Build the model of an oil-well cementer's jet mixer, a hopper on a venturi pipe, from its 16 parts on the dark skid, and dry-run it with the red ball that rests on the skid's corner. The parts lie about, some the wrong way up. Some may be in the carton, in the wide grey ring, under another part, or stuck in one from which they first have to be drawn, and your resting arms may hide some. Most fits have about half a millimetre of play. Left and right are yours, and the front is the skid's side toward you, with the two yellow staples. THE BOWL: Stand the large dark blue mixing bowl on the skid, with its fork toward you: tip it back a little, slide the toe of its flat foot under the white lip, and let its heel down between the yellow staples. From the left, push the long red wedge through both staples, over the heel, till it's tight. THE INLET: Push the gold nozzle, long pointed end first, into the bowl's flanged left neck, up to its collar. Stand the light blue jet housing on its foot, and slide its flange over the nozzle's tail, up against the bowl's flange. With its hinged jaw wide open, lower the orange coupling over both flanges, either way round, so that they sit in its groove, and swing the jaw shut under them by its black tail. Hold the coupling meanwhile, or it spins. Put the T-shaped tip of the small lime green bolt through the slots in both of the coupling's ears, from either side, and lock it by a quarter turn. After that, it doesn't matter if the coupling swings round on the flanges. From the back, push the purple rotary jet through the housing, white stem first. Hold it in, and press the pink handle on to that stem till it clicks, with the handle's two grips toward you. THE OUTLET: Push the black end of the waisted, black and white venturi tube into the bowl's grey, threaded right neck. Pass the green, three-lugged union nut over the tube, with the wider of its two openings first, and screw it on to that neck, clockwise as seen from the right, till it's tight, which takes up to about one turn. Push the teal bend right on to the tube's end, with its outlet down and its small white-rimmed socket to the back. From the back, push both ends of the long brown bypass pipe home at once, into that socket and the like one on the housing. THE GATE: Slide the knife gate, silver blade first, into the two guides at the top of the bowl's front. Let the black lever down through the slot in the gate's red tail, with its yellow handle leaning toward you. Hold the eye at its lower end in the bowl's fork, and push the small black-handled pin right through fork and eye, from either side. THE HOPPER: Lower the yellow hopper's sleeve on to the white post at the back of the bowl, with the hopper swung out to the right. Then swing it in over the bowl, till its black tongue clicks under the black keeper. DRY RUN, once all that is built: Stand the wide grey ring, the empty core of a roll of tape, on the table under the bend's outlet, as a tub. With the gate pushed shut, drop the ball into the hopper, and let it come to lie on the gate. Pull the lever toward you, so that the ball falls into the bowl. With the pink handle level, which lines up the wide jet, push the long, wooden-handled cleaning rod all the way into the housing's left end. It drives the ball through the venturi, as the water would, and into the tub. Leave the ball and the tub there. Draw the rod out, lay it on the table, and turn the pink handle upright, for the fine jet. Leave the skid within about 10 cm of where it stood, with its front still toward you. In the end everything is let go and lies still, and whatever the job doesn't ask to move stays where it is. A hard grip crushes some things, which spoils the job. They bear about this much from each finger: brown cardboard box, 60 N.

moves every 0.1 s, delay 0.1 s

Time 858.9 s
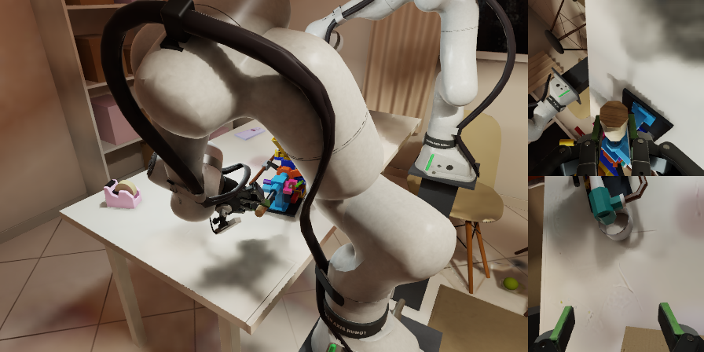C529 R545608593498585447419530551086e640497574 L499632454573558537433570524025e486510352

L506499514
L506499513
L506499514
L506499514
L505499513
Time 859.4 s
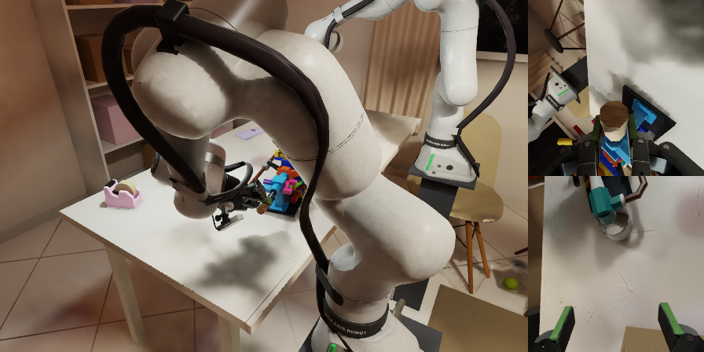C529 R545608593498585447419530551086e640497574 L500632457573558537432570524025e485511353

L506500513502500498490
L506500513502500498490
L506500513502500497490
L506500513502500497490
L505500513
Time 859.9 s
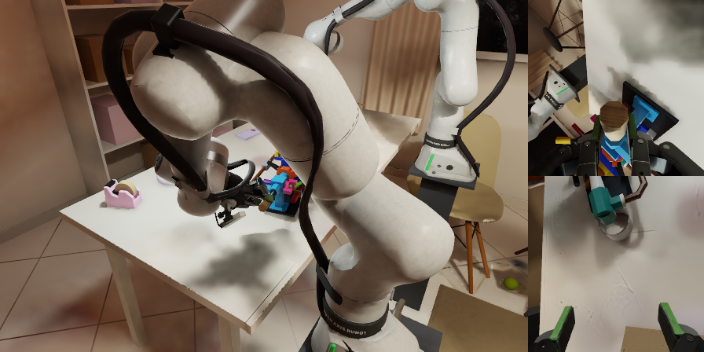C529 R545608593498585447419530551086e640497574 L501632460573558537432570524025e484512354

L505500512
L505500512
L505500513
L505501512
L506501513
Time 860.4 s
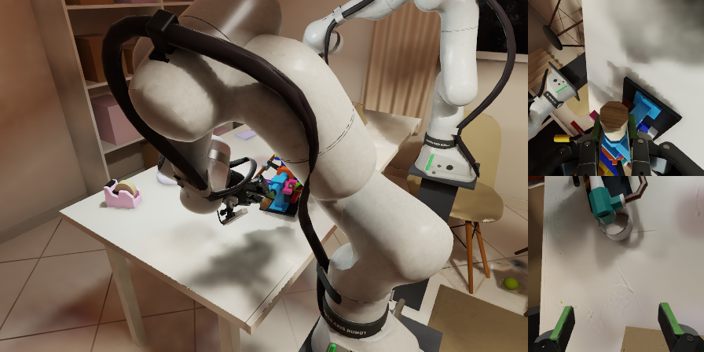C529 R545608593498585447419530551086e640497574 L502632463573558538432570524025e483513356

L506501513
L506501512
L506500512
L506500512
L505500512502501498490
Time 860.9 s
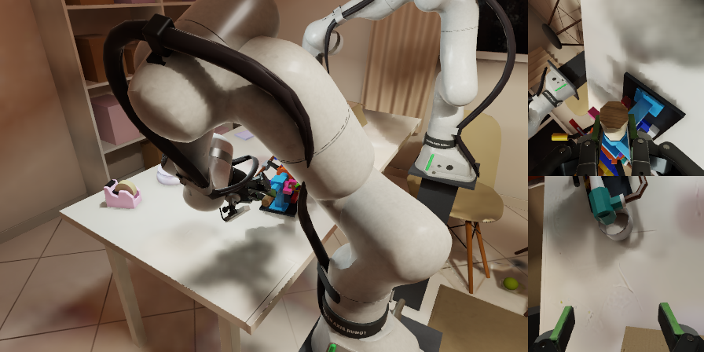C529 R545608593498585447419530551086e640497574 L503631466573558538432570524025e482514357

L505499512502501497490
L505498512502500497490
L506498513502500497490
L506498513503500497490
L506498513503500497490
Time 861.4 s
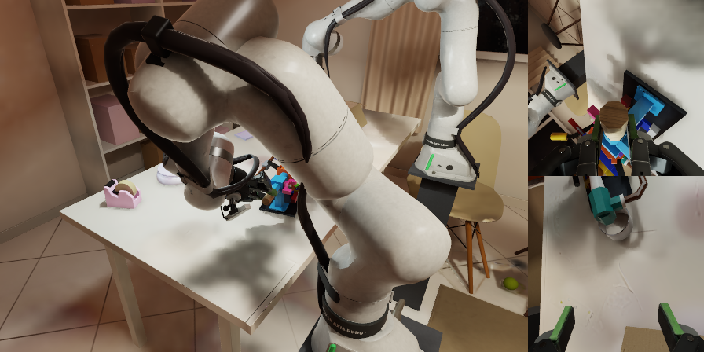C529 R545608593498585447419530551086e640497574 L504631468573558538432570524025e482514358

L506498513503500497490
L506498513503500497490
L506498513503500497490
L506498513503500497490
L506498513503500497490
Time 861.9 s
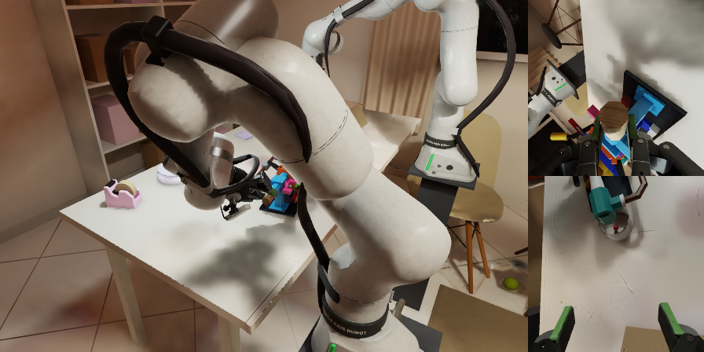C529 R545608593498585447419530551086e640497574 L504631468573558538432570524025e482514358

L506498513503500497490
L506498513503500497490
L506498513503500497490
L506498513503500497490
L506498513503500497490
L503499506502501497490
L501499500502501497490
L499500494
L497501488501501498490
L494501479
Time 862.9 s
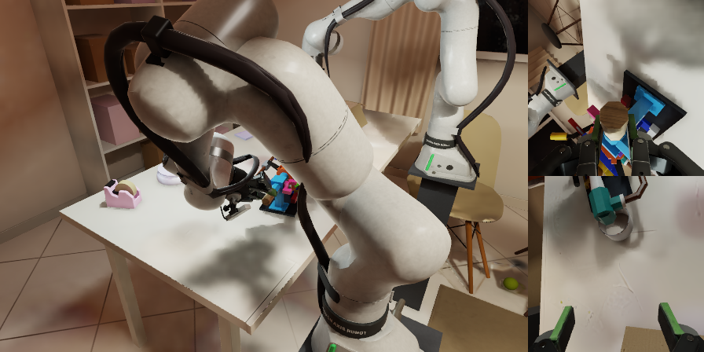C529 R545608593498585447419530551086e640497574 L504631467573558538432570523025e482514358

L491502471
L489502464
L488502460502502500490
L488502459502503501490
L489502458501504502490
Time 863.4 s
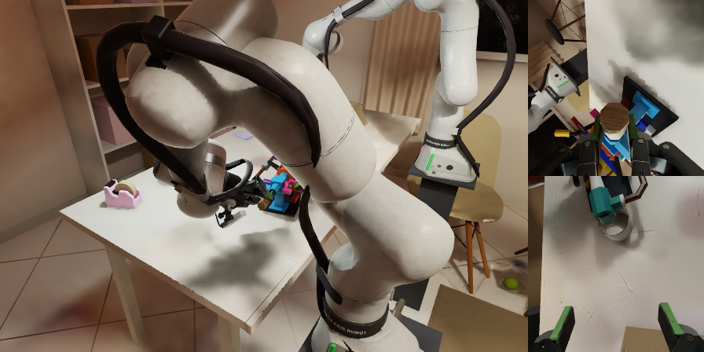C529 R545608593498585447419530551086e640497574 L500631460574555540434572522025e483513353

L490502459501504502490
L491502458500505503490
L491502458500505503490
L491502457500505503490
L492503457500505503490
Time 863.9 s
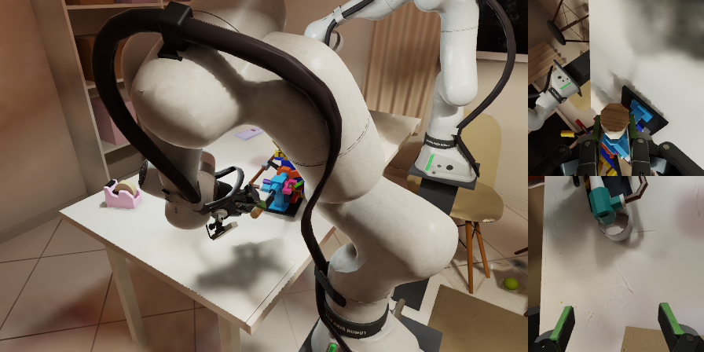C529 R545608593498585447419530551086e640497574 L495631449573554541435572522025e486511347

L492503457500505503490
L493503457500505502490
L493502457500505502490
L494503457500505502490
L494503456500505502490
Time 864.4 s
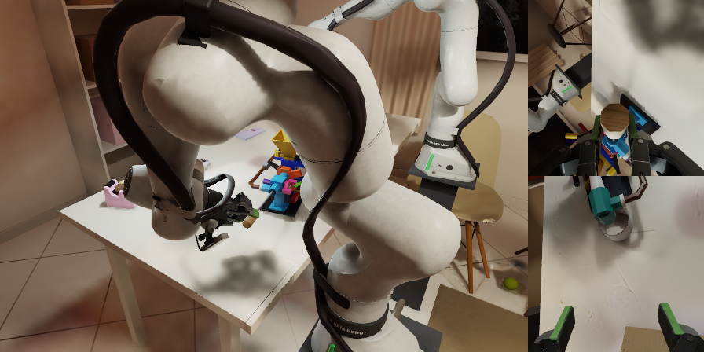C529 R545608593498585447419530551086e640497574 L491631438573555541434572522025e490508343

L494504456500506502490
L494504456500506502490
L495503456500506501490
L495503457501505501490
L495502457501505501490
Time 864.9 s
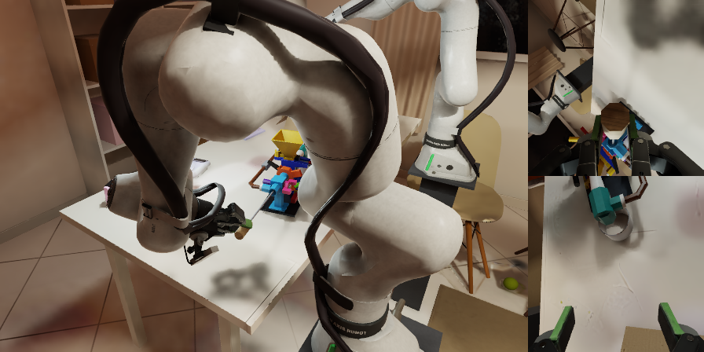C529 R545608593498585447419530551086e640497574 L486632427572555541433571521025e494506340

L495502457501505501490
L496501459501506501490
L497501463501506501490
L498500467501506500490
L500500475501506500490
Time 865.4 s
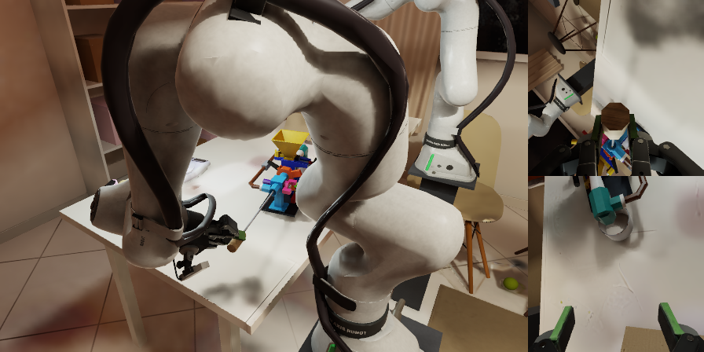C529 R545608593498585447419530551086e640497574 L483632417572556541433571521025e497505337

L501499478501506500490
L503498480501506500490
L503498479502506500490
L503498478502506499490
L503498478502507499490
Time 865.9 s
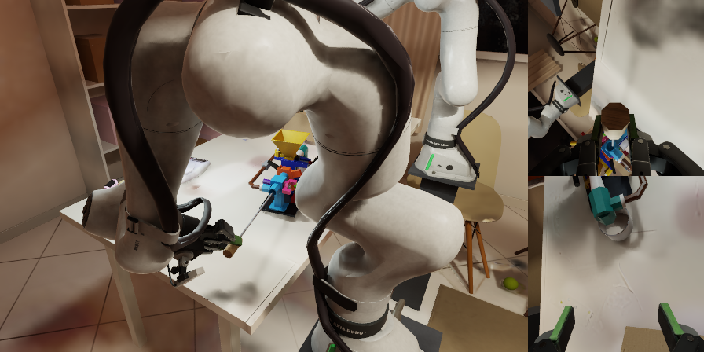C529 R545608593498585447419530551086e640497574 L481633412571557541432571520025e498505337

L503498478502507499490
L503498482502506499490
L504498485502506499490
L506498487503506499490
L507498488503506499490
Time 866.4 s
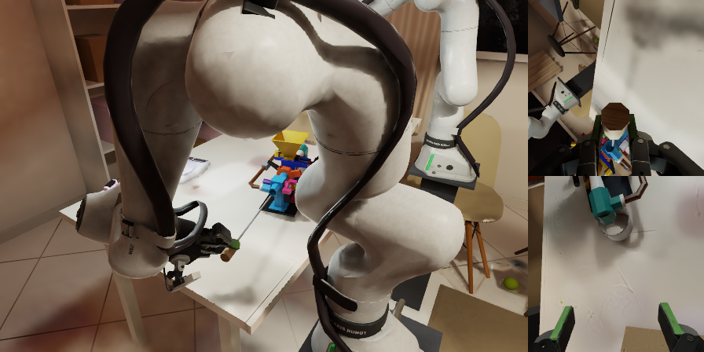C529 R545608593498585447419530551086e640497574 L480633409571557541432571520025e498505336

L507498488503506499490
L507498488502506499490
L505498490502505500490
L503499494501503500490
L501499497
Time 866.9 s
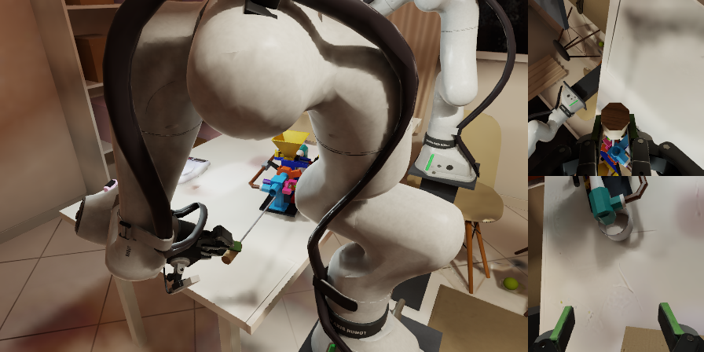C529 R545608593498585447419530551086e640497574 L481632407573556538434571524025e498505336

hold
hold
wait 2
L495506504504503507490
L491512507509506513490
L486518510512508519490
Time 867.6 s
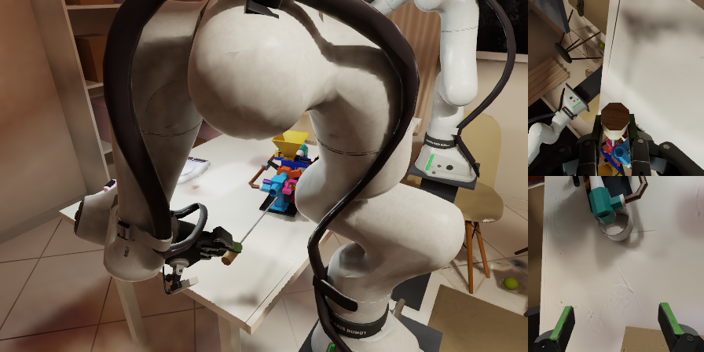C529 R545608593498585447419530551086e640497574 L481632406573557538433569528025e499505336

L486521512513509522490
L488523513513509523490
L489523514513510523490
L489523514513510523490
L488523515514511523490
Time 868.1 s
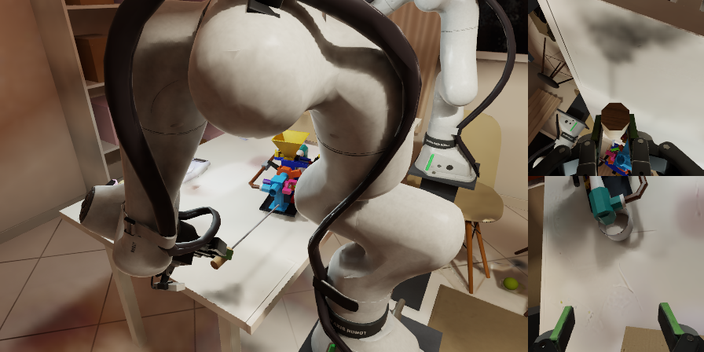C529 R545608593498585447419530551086e640497574 L474639409561569538422543546025e499504335

L489522516513510521490
L491519516512509518490
L493516516511507515490
L496511514508504510490
L497509513507503509490
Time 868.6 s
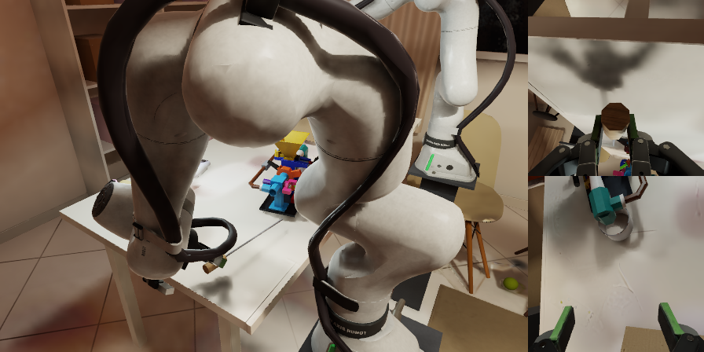C529 R545608593498585447419530551086e640497574 L470646411549578539423519561025e498506334

L497509513507503509490
L497509513507503509490
L497509513506503509490
L497509513506503509490
L498508513506502507490
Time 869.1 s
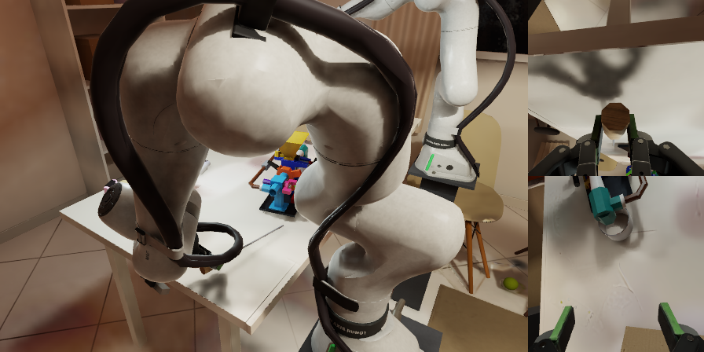C529 R545608593498585447419530551086e640497574 L467648412543581539426507566025e497507333

L500506512505501505490
L502505511504499503490
L502504510503498502490
L502504509503498501490
L502503509503498501490
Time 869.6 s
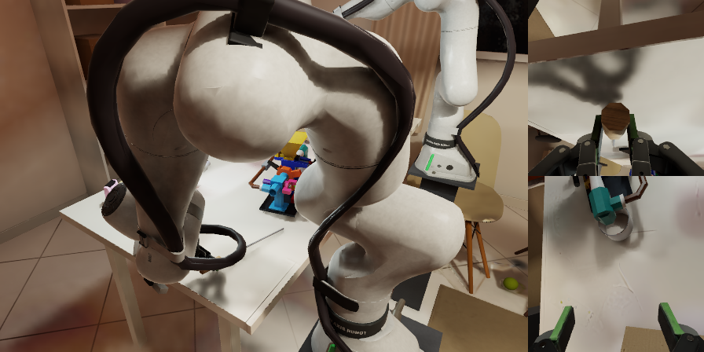C529 R545608593498585447419530551086e640497574 L467649413540582540427502568025e496508332

L503503508
L502502506
L501501503
hold
hold
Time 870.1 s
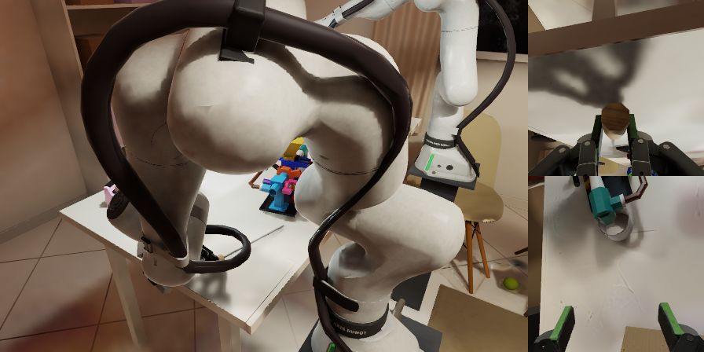C529 R545608593498585447419530551086e640497574 L467650416539581543426500568025e495509330

L499500498
L499500498
L499500498
L499500498
L499499498
L499499498
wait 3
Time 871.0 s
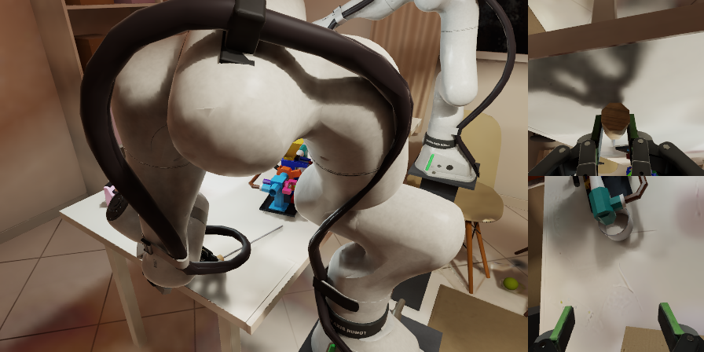C529 R545608593498585447419530551086e640497574 L467650415539581544426500567025e495510330

hold
L500502499
L500505498498500499490
L500506498
L501508498
L500509499
L500510500
L499510501
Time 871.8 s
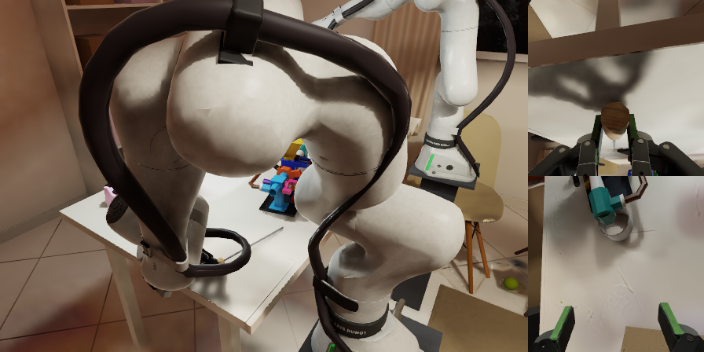C529 R545608593498585447419530551086e640497574 L468652414540581543426501567025e495510330

L498509503
L497509505
L497507506
L497506506
L497505506
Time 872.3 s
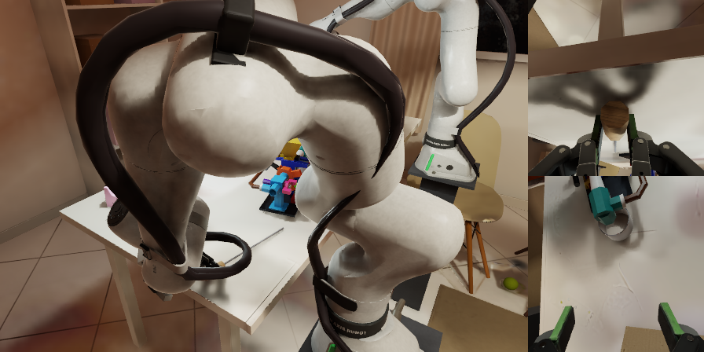C529 R545608593498585447419530551086e640497574 L468654413540582541426502568025e493510331

L497504506
L497504506
L497504506
L500500500500500500490
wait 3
L500500500500500500519
L500500500500500500519
L500500500500500500519
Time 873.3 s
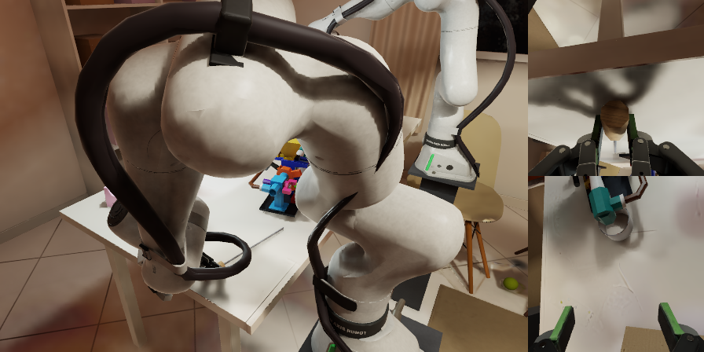C529 R545608593498585447419530551086e640497574 L468654413540582541426502568028e493511331

L500500500500500500512
hold
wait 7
L498497499
L497493497
L492482491
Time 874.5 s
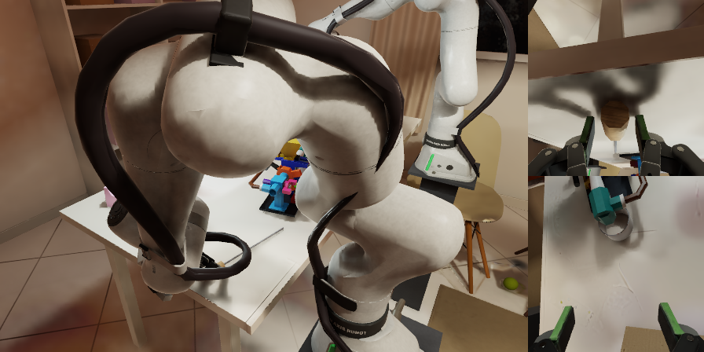C529 R545608593498585447419530551086e640497574 L468654413540582541427502568044e493511331

L487472486
L485464481
L484461478
L490448483
L497436490
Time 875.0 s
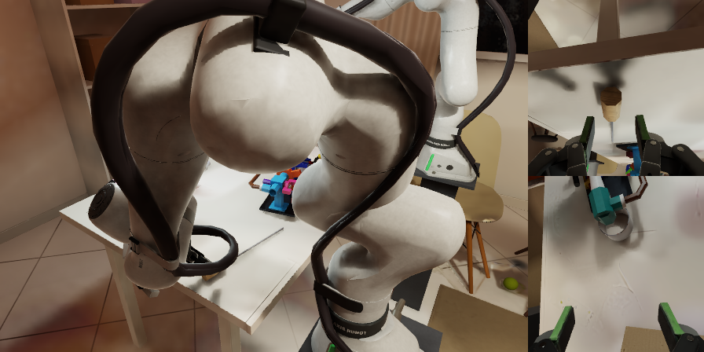C529 R545608593498585447419530551086e640497574 L462644408539582543425501567044e501507327

L502450495
L506472495498503500500
L508491497499502499500
L509497500
L508499501501502498500e504493514
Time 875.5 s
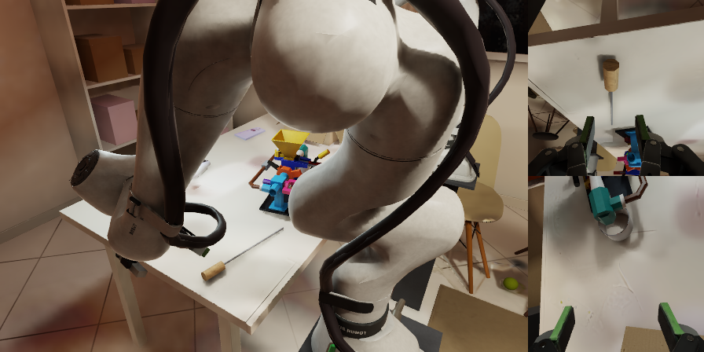C529 R545608593498585447419530551086e640497574 L460630406538583541425501566044e512500329

L508499501502502498500e504494513
L506500500
L504500500
L502500500
hold
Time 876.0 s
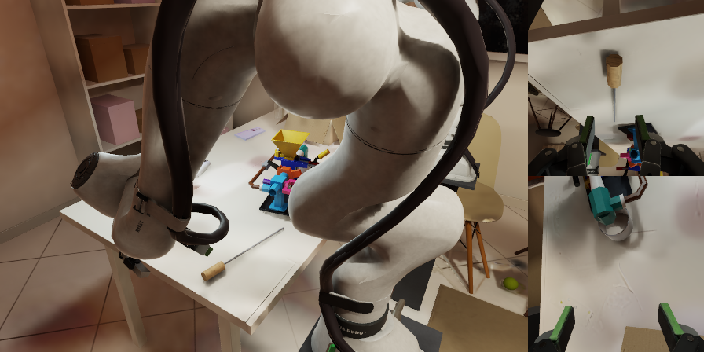C529 R545608593498585447419530551086e640497574 L462630407540582542426502567044e513499332

hold
hold
hold
hold
R499493487505501502460
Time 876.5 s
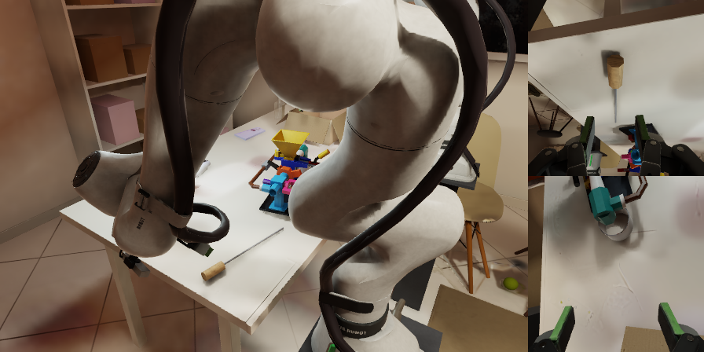C529 R545608593498585447419530551086e640496573 L462630406540582541427502568044e514498334

R498486475509502504460
R498480464513504505460
R503479464512503505460
R509479467512503504468
R512482474511504504477
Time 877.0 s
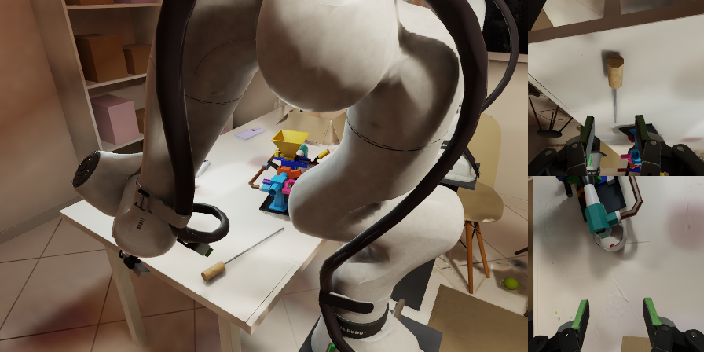C529 R541604584492589454419521554053e645494570 L462630406540582541426502568044e514498333

R512486480510504503485
R512489483509503503494
R511491485508503502500
R510493488507502502500
R509494490507502501500
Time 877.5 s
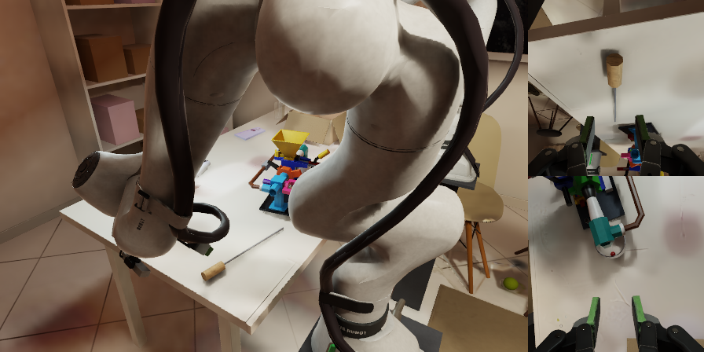C529 R541599577487592462420512558034e654491566 L462630407540582542426502568044e513498333

R508494491506502501500
R508494491506502501500
R508494491506502501500
R508495493505502501500
R508497495505501500500
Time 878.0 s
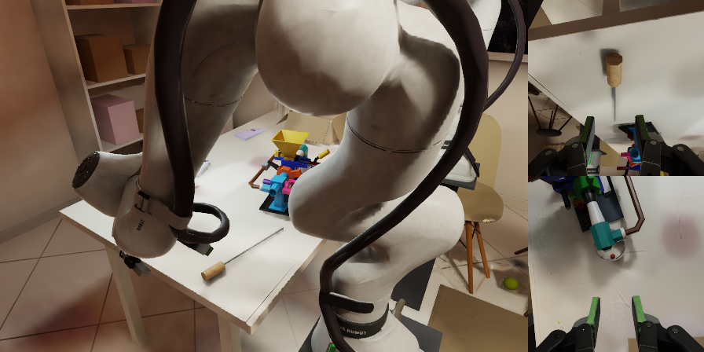C529 R541597574485593466420509559034e658490564 L462630407540582542426501568044e513498333

R508498498504501500500
R508499499504501500500
R507499500503501500500
R508499499503501500500
R507499499
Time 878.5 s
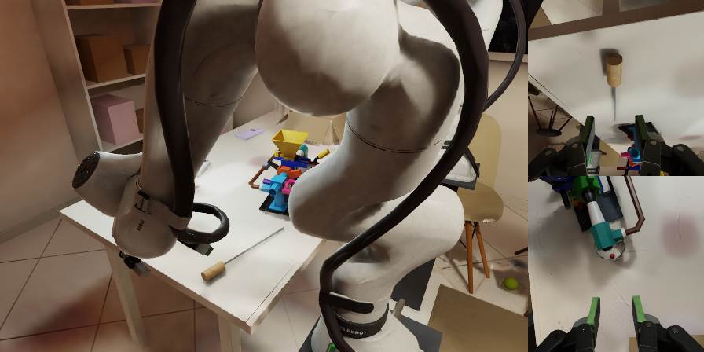C529 R542597573484593468420507560034e659490564 L462630407540582542426501568044e513498333

R505499499
R503499500
hold
hold
hold
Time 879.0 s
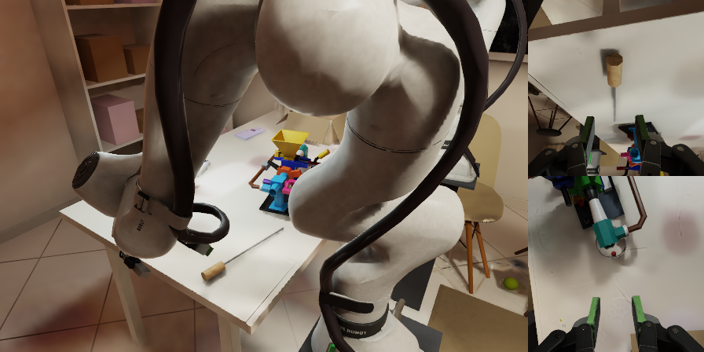C529 R544596573484594470421506561034e662490563 L462630407540582542426501568044e513498333

R498501501
R498501501
R498501501
hold
hold
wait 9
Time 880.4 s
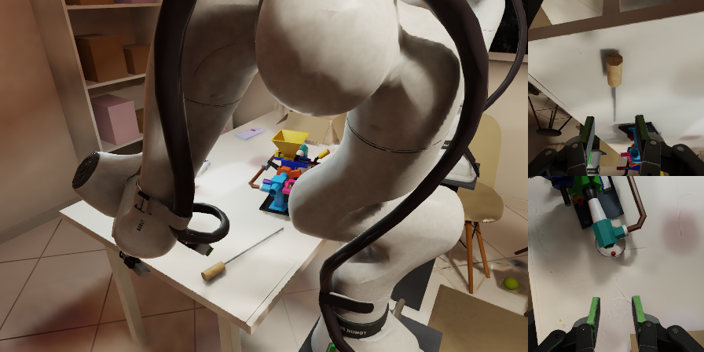C529 R543597573484594470421506561034e661490563 L462630407540582542426501568044e513498333

hold
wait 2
R499494486504501502500
R498488473509503505500
R497482460513504507500
R502484464511503506500
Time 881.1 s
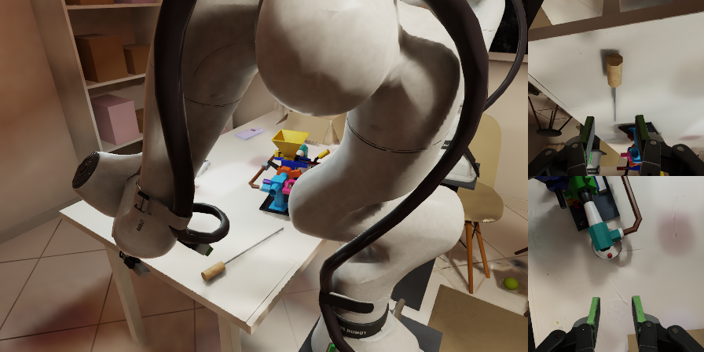C529 R541595571482595474422502562034e662490563 L462630407540582542426501568044e513498333

R506484461511503507500
R507486463512504508500
R506488459514505509500
R505490453515506510500
R505492451515506510500
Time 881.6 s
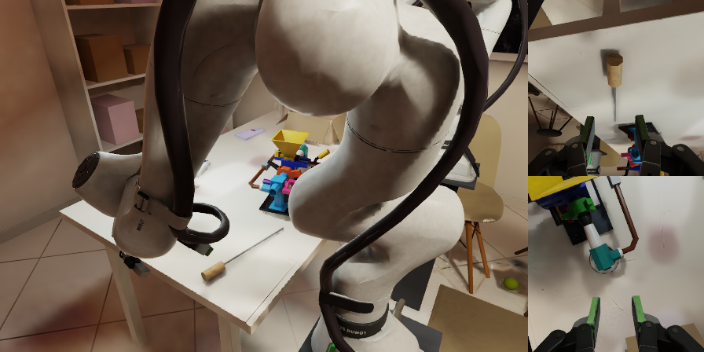C529 R538590558474596489424487564034e668489559 L462630407540582542426501568044e513498333

R505494452515506510500
R503495455515505510500
R502496458515506511500
R500497460515506511500
R498497460515506511500
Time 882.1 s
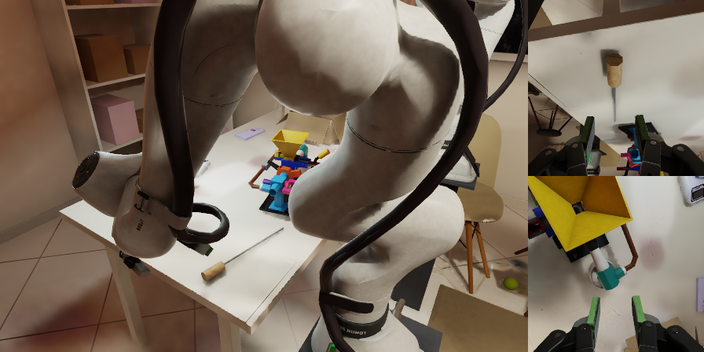C529 R537588536462592511432464563034e670489553 L462630407540582542426502568044e513498333

R494497459515506511500
R492497459514506510500
R490499459514506509500
R488499459514506509500
R486500458514506509500
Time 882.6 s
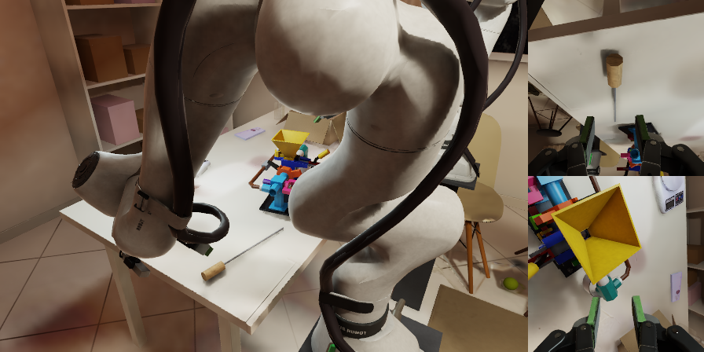C529 R537587519450581531442443557034e666490548 L462630407540582542426502568044e513498333

R485504457514506510500
R484508455514506510500
R485511457513506510500
R486519456513506510500
R487526457513506510500e414539490
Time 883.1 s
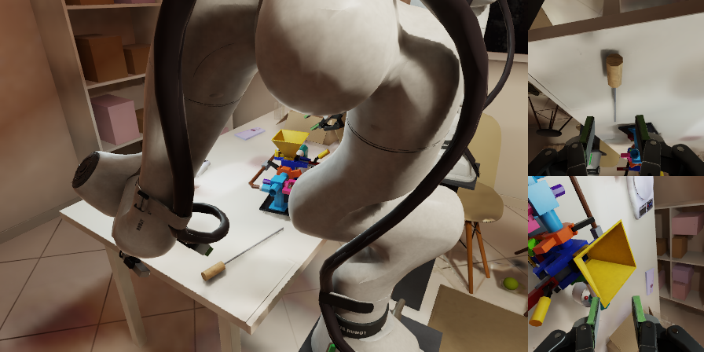C529 R533588504442565548455424547034e648494548 L462630407540582542426502568044e513498333

R488529460513505509500e421543482
R488536461513505509500
R488539464513505509500
R489542466514505510500
R492532475510504507500
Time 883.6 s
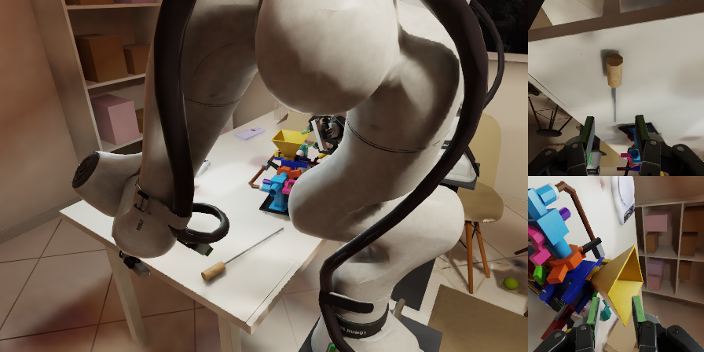C529 R530596492437550560467413537034e625506543 L462630407540582542426502568044e513498333

R493531476511504507500
R492529476512504509500
R491531473514504511500
R495526476512503509500
R495530474512503509500
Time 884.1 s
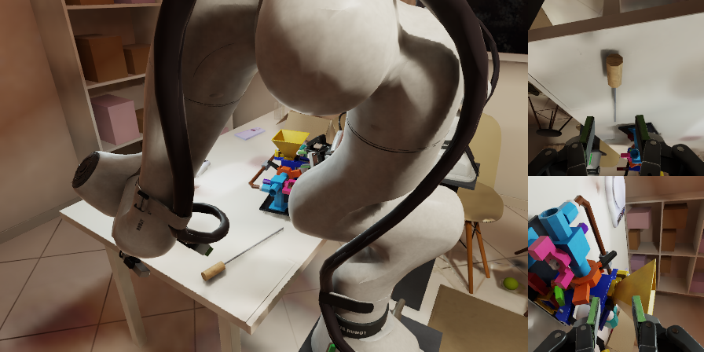C529 R526610483435534568478406525034e613524528 L462630407540582542426502568044e513498333

R494529474513504510500
R492529472514504511500
R495525475512504510500
R496523476511503509500
R497518479510503508500
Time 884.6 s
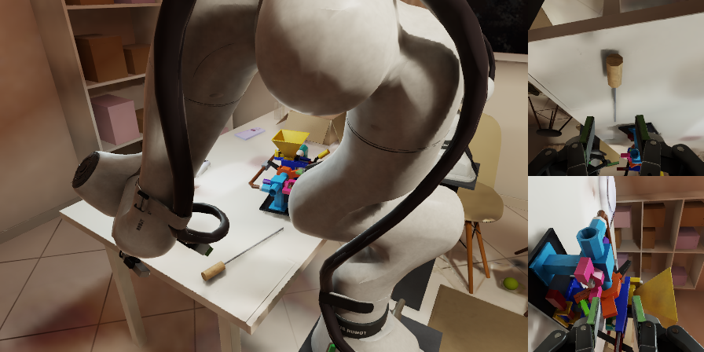C529 R524623475434518573488402513034e610543514 L462630407540582542426502568044e513498333

R496513481509503507500
R497510482509503506500
R498507483508502505500
R499504484508502504500
R500501486507501504500
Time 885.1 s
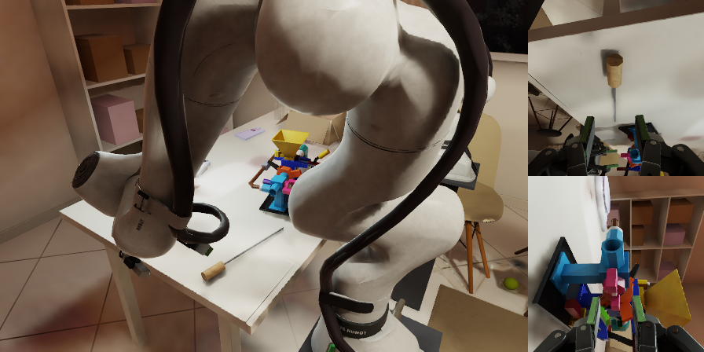C529 R522630471435508576495400507034e612558506 L462630407540582542426502568044e513498333

R501500486507501504500
R501499487507501503500
R502499486507501503500
R503497488506500503500
R503495489505500502500
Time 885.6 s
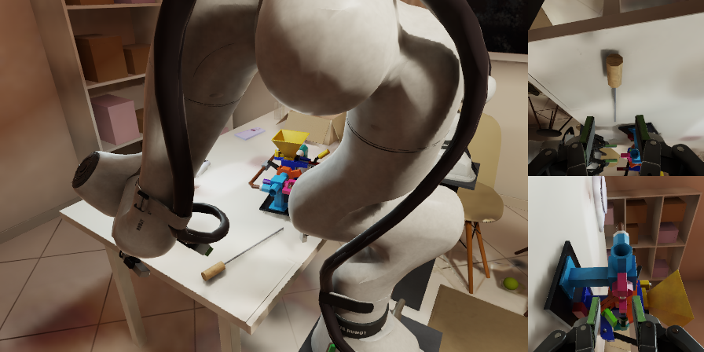C529 R521633469436504577498400503034e614566502 L462630407540582542426502568044e513498333

R504493490505500502500
R503491491504500501500
R504490491504500501500
R504490492504499501500
R504492492504499501500
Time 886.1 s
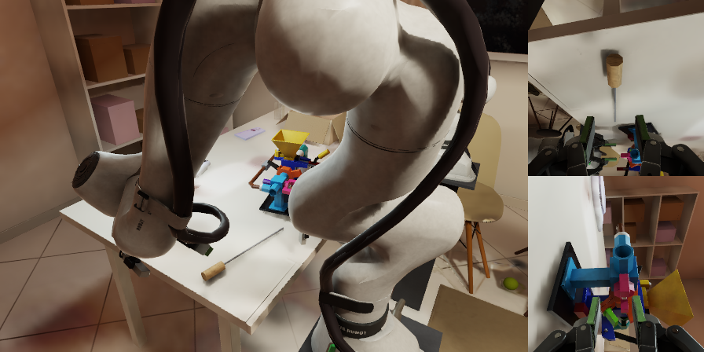C529 R521634468437502578499400502034e615569501 L462630407540582542426502568044e513498333

R503495495503499501500
R501498498
hold
R498501502
R499501502
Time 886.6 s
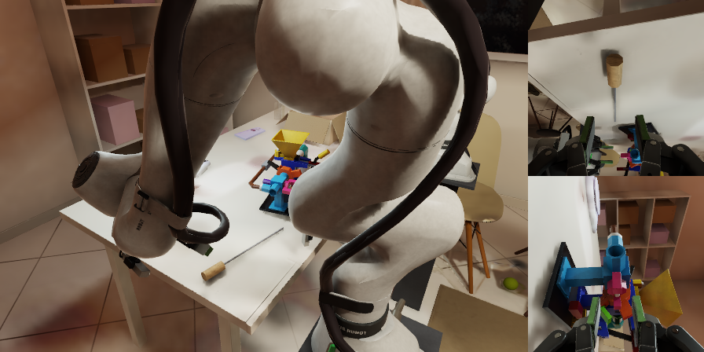C529 R522632466436499577500400498034e616570500 L462630407540582542426502568044e513498333

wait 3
R493500506
R488499511498500499500
R486498513
R485499514
R486499511
